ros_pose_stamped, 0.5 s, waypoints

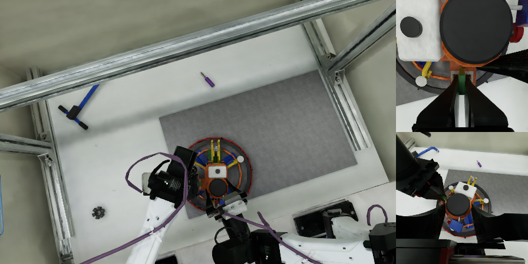R 204 16 146, 96 12 -26, 12 -99 1, 63. L 234 79 120, 0 -8 -100, -97 26 -2, 8. Camera 233 70 956, 18 -5 -98, -28 -96 0
right_pose: {position: {x: 0.2037, y: 0.0165, z: 0.1464}, orientation: {x: -0.793, y: -0.051, z: -0.606, w: 0.034}}
right_gripper: {position: 0.0633}
left_pose: {position: {x: 0.2344, y: 0.0789, z: 0.1198}, orientation: {x: 0.608, y: -0.793, z: 0.031, w: 0.026}}
left_gripper: {position: 0.0077}

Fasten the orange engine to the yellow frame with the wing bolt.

right_pose: {position: {x: 0.2029, y: 0.0171, z: 0.1465}, orientation: {x: -0.792, y: -0.051, z: -0.608, w: 0.032}}
right_gripper: {position: 0.0227}
left_pose: {position: {x: 0.2360, y: 0.0801, z: 0.1210}, orientation: {x: 0.608, y: -0.793, z: 0.034, w: 0.025}}
left_gripper: {position: 0.0235}
